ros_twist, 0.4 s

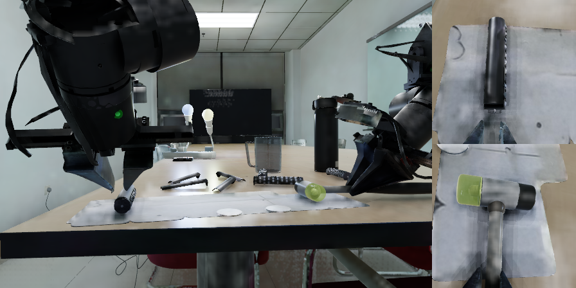R 392 -222 23, 4 69 -72, 98 12 17, 11. L 282 111 45, 69 14 -71, 22 -98 2, 10. Camera -46 -13 97, 100 2 -2, 2 -100 -1

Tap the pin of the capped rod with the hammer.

right_twist: {linear: {x: 0.001, y: 0.001, z: 0.002}, angular: {x: 0.00, y: -0.01, z: 0.01}}
right_gripper: {position: 0.040}
left_twist: {linear: {x: 0.000, y: 0.000, z: 0.000}, angular: {x: 0.00, y: 0.00, z: 0.00}}
left_gripper: {position: 0.010}
